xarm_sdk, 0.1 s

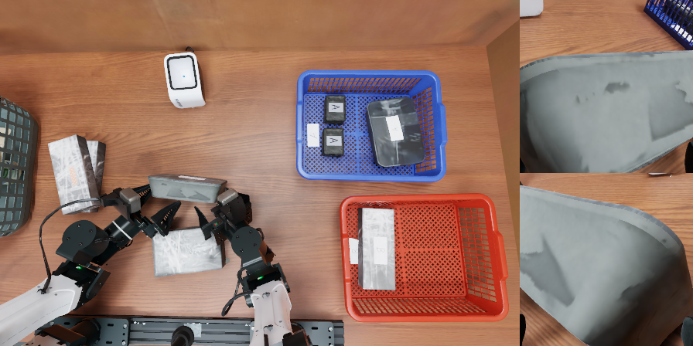R 320 -57 64, 67 65 -37, 54 -76 -36, 83. L 333 60 76, 70 -62 -36, -52 -79 33, 86. Camera 305 -196 699, 13 4 -99, 1 -100 -4
right.set_servo_cartesian([320.3, -57.4, 64.2, -136.5, -58.9, -3.8])
right.set_gripper_position(722)
left.set_servo_cartesian([333.0, 60.1, 76.4, 137.8, -60.8, 4.6])
left.set_gripper_position(753)

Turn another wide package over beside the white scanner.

right.set_servo_cartesian([313.7, -45.0, 64.2, -135.5, -60.5, -0.2])
right.set_gripper_position(719)
left.set_servo_cartesian([313.0, 46.5, 64.6, 136.7, -59.8, -0.8])
